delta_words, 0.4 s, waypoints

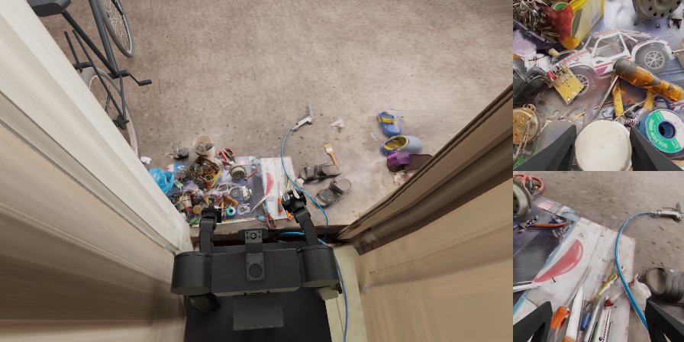R 180 1281 580, -25 42 88, 89 -25 37, 75. L -216 1341 522, 5 66 75, 100 0 -7, 45. Camera 1438, 0 87 49, 100 0 0

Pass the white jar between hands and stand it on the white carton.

R left 5 up 3 away 16 ccw 11 tipright 1 open 1 L left 2 up 45 away 59 tipaway 3 close 10
